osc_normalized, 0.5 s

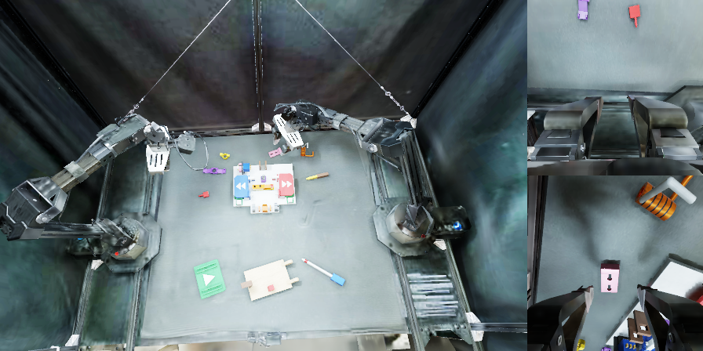R 325 -64 42, -11 23 -97, -93 -38 2, 48. L 200 313 184, 0 0 -100, -100 -2 0, 25. Camera -269 8 1036, 44 -1 -90, -5 -100 -2

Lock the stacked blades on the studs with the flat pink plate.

[0.013, -0.007, -0.029, 0.005, -0.002, 0.001, -0.47, 0.000, 0.004, -0.054, 0.000, 0.000, 0.000, 0.20]
